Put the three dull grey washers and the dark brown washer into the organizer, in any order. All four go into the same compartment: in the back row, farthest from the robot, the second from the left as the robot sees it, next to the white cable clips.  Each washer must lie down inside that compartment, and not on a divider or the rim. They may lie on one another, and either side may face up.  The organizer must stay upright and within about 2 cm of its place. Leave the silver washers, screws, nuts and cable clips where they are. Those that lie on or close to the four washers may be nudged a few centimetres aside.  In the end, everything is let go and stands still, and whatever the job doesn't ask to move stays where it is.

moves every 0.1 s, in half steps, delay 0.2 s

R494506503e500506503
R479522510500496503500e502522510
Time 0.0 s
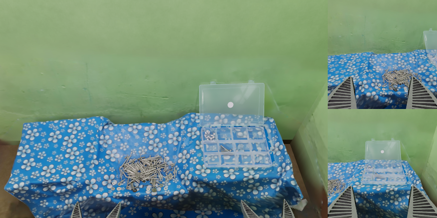C548 R581708341500540592600497501119e566653180 L453708336500540592600498501119e454649177

R458544521497490506500e503546523
R433562533497484509500e505568535
R411574545496480510500e505584549
R391584556496476510500e506596564
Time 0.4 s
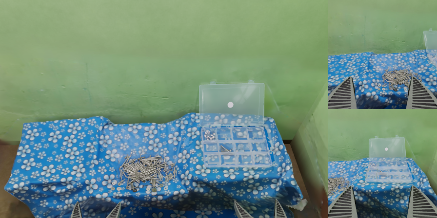C548 R575714344494541591600501506119e566659183 L453708336500540592600498501119e454649177

R374584565495472509500e508602582
R360582571493466507500e508604596
R353576576496464504500e510600612
R356570578496462502500e510592623
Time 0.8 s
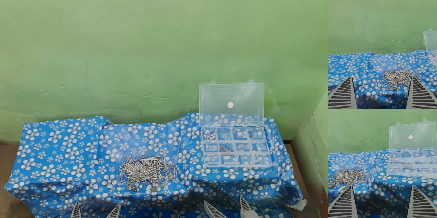C548 R551733354475545586597510524119e567677197 L453708336500540592600498501119e454649177

R365564575494460497500e510582631
R380556574494462492500e510568637
R400548570495466487500e510552634
R425542567495470485500e512538630
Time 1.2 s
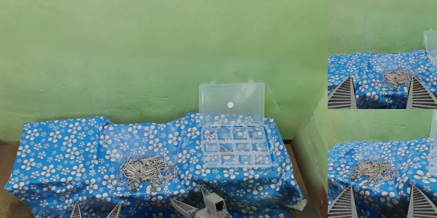C548 R520749367452549573586513549119e569694220 L453708336500540592600498501119e454649177

R448536563495474485500e508526621
R467528557497478483500e508516607
R481522549498484484500e508508588
R494514538498490487500e506502566
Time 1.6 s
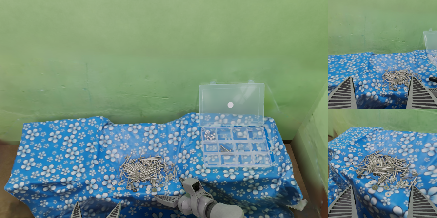C548 R504758377443557559575508566119e571701244 L453708336500540592600498501119e454649177

R501508525498494493500e504500542
R502502513e502500518
R502502504
hold
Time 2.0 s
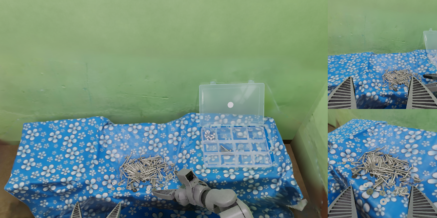C548 R502761383443562554571504570119e572702256 L453708336500540592600498501119e454649177

hold
hold
R493512507503504497460
R486520512504510496460
R480516512503510497460
